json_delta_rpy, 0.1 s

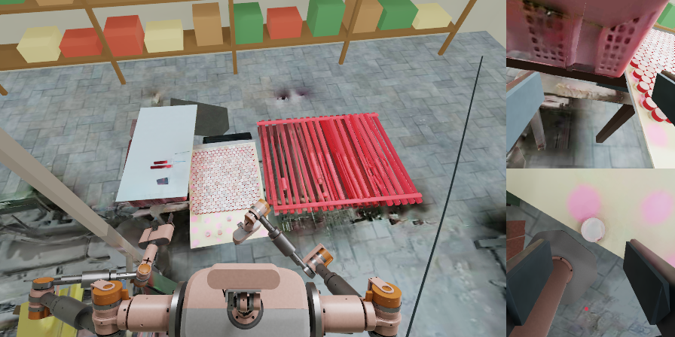R 376 21 56, 10 9 -99, 64 -77 -1, 49. L 454 418 99, 93 0 -37, 11 -95 27, 78. Camera -98 -21 1359, 56 0 -83, 0 -100 0

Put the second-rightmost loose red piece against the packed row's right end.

{"right": {"position": {"x": 2.1, "y": 2.0, "z": -9.1}, "rotation": {"roll": 0.0, "pitch": 0.1, "yaw": -0.1}, "grip": 0.62}}
